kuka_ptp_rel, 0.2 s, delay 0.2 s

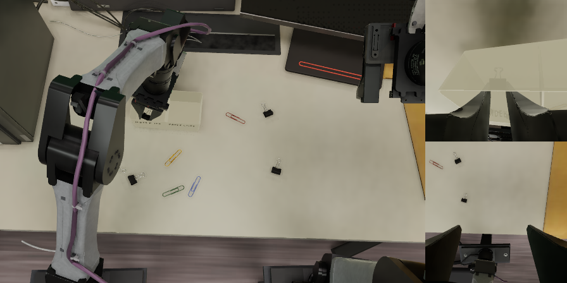R joints -10 84 111 -87 -5 -9, 273 -271 318, 51 -1 -86, 0 -100 1, 87. L joints -20 129 100 -63 -11 -1, 373 133 19, 3 19 -98, -32 -93 -19, 19. Camera 2 11 818, 35 -3 -93, -2 -100 3

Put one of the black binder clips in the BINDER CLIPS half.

R: GRIP(87.0)
L: PTP_REL {A1 -0.07, A2 0.18, A3 -0.19, A4 0.07, A5 0.05, A6 0.02}
L: GRIP(0.0)
